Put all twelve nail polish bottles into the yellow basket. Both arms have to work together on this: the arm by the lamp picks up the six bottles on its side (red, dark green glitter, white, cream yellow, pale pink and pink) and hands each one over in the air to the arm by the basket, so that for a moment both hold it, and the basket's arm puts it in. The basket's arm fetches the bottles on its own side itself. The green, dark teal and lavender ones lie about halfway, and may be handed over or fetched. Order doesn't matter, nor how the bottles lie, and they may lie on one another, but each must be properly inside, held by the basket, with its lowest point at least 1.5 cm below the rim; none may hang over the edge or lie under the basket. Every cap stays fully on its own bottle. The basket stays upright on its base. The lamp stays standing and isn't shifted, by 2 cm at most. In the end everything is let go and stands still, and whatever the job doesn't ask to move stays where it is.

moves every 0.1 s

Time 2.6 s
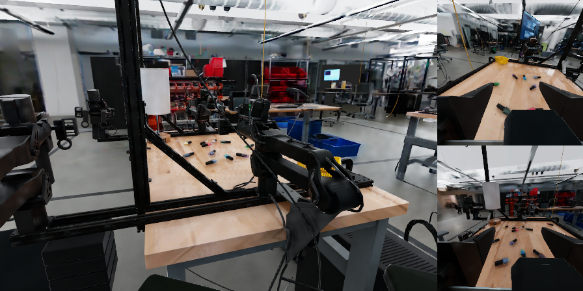C517 R516537466463494593593501537080 L501545573547514413413491451080

R497502502498500501460 L499503499502500500466
R494502505495500502460 L498505498503501499466
R488505509485499505470 L497510496510502498478
R485504510478498509490 L496515494517503498495
R481506512467500513500 L494517492525507497500
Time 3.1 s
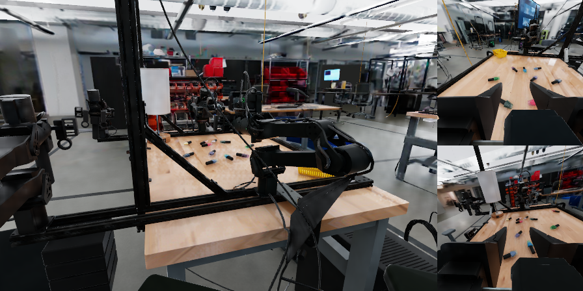C517 R510540469462515591592517536039 L500550571544528415411501454046

R480511514459503514500 L495519492531509497500
R479512514456507514500 L493521492537513497500
R482516514455512512500 L492520492539515497500
R482518513455516509500 L493519493538517498500
R483521512455518506500 L494519493538518500500
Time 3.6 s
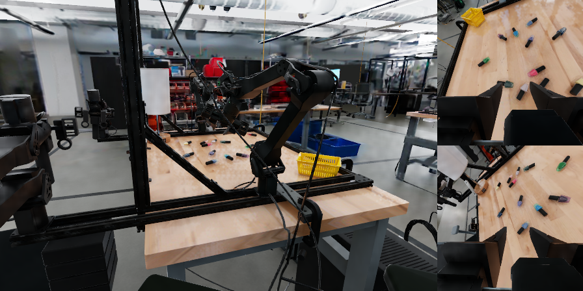C517 R501550474470573561589544491039 L497561568527577442404523486046

R484523511457522502500 L495520494537520502500
R484526511458524499500 L494518494536521504500
R486530508463524495500 L496518496532520505500
R489533508466525492500 L496516497529519505500
R491531506475520492500 L497514498523515505500
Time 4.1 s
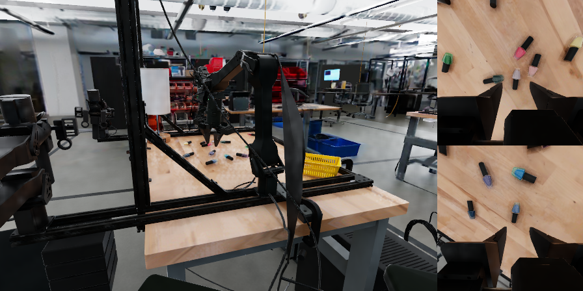C517 R495566477495599510576510435039 L494569566505599488405508530046

R494528505482515492500 L498512498518512505500
R496521503491508495500 L499510499511507503500
R498513503497504498500 L500508499505503502500
R498505503 L500505499
R499501503
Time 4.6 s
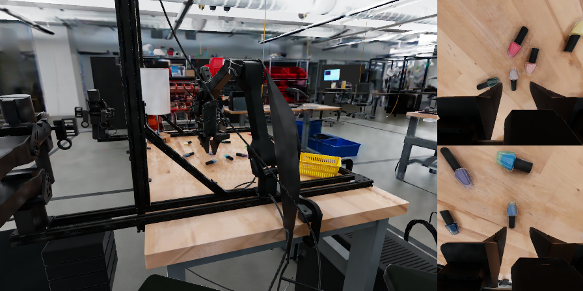C517 R494574478502600497568496427039 L494573566499600502408499538046

hold
R499499503
R499499502
R500499502
R499498502
R498498502
R499499502
R499498502
R499499502
R499499502
R499498502
R499498502
R497501504 L500504499500500500491
R495503505 L501509499501501500491
R495510506 L501515498500501500495
R494516507502500501500 L501520498
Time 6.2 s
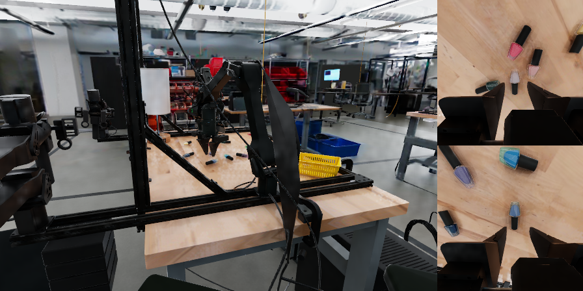C517 R492577479502600497568497427039 L494578565499600502408499539038

R496518505 L502520499
R497516503 L501518499
R499512502 L499515500
R499510501 L500512501
R499507501 L500509501
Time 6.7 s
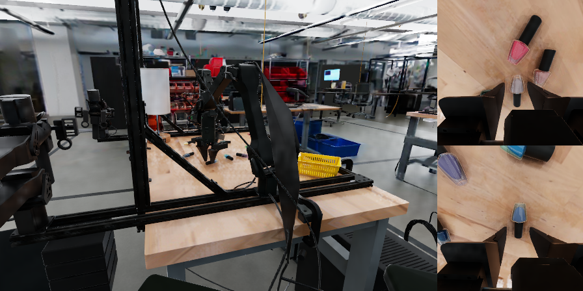C517 R492584479501600498569498427039 L494585565499600502408499539038

R499504502 L500505500
R499501502 L500503500
R499500502
R499499502
hold
R499499502
hold
R499499502
R500499502
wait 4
R499499502
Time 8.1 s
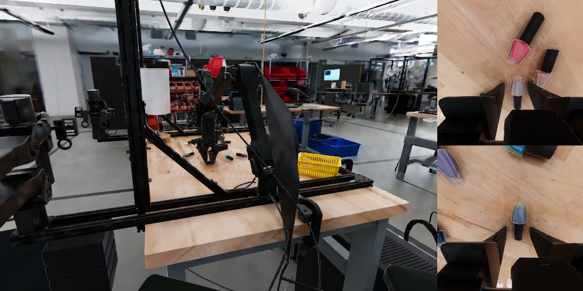C517 R492585479501600498569498427039 L494586565499600502408499539038

R500499502
hold
hold
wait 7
R500500500500500500461 L500500500501500500462
R500500500500501500461 L500499500500500500462
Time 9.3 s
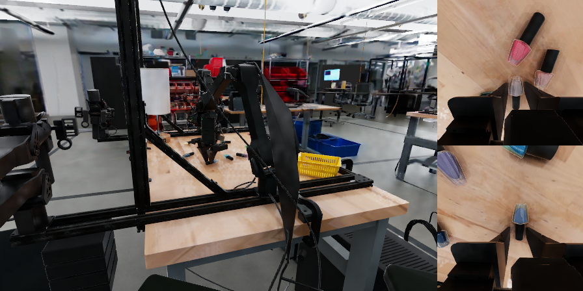C517 R492585480501600499568498427021 L494586565499600502408499539026

R499499500500500500474 L500499500500500500475
R500500499499500500485 L500500500500500500475
R500493500500500500485 L501493499500500500475
R500486500500500500485 L501486499
R503474499 L503473496
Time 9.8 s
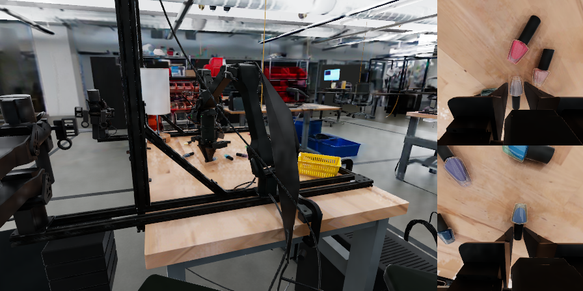C517 R491581480501600499568498427016 L494583565499600503408498539026

R507465498 L506465494
R508471498 L506469493
R506481498 L505480494
R503493499 L503491496
R501497500 L502496497
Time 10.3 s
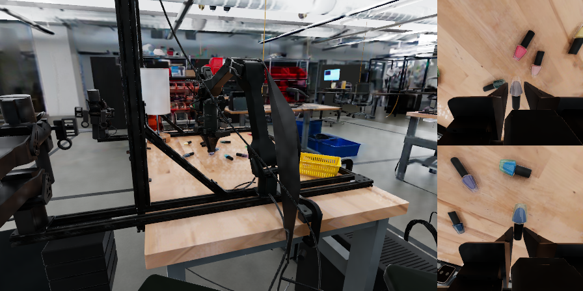C517 R494571479501600498568498426016 L496573563499600503408498539026

hold
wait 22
R505497499 L501497499499499500490
R510494497500499500490 L502494497497498500490
R523490493501497500490 L506488494494496500490
R534486489501496499490 L509485493492494500490
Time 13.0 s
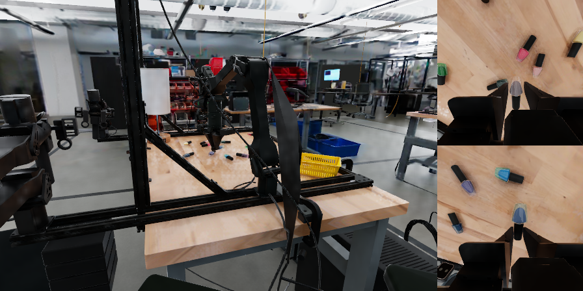C517 R500568478501600499570499428016 L498570561499600497407501536026

R550485485501496499490 L514481488486490500490
R560484482501495498490 L517479485482488501490
R566486479501494498490 L522477480477486501490
R566488478501493498490 L525478478475484502490
R567491478500494498490 L527479477473484502490
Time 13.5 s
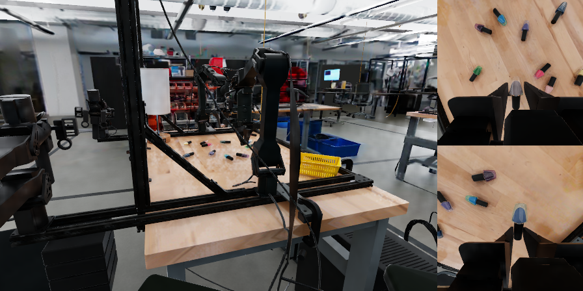C517 R531560469502600501576498435016 L509559552505592461401510511026

R568492479500494497490 L528480476472485502490
R568493478499494497490 L528480475471487502490
R569495477499494497490 L528481474470488502490
R568496477498494497490 L529482473470489502490
R568497478498493498490 L529483473470490501490
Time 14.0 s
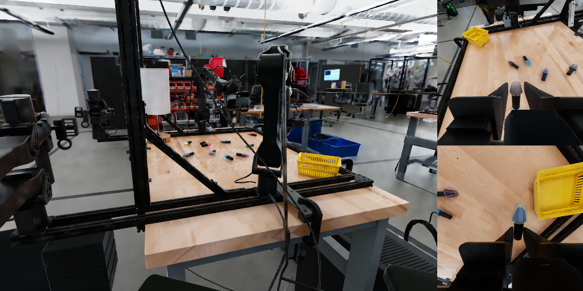C517 R565557460506600499582495443016 L524549539517561423402507484026

R568499478498493498490 L529484472471492500490
R568501478497493498490 L528485472471494500490
R565504479496493498490 L524486474475497500490
R564506479496494498490 L520488476478498499490
R552510483497495499490 L515490480483498499490
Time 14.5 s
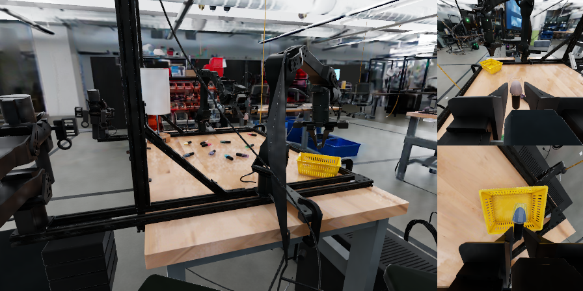C517 R597559450507600495588491453016 L537542526526522406404500474026

R541513487497495499490 L511493482487499499490
R523512494498496500490 L506496487493500500490
R513511497 L504496491497500499490
R504507499 L502500496
R500503500
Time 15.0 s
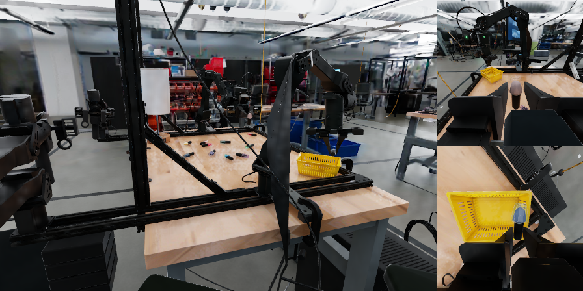C517 R607564448508599494589490456016 L540540521526513404404499474026

hold
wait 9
R500507501500499499490
R500515501
R499526500499499500490
R501531501
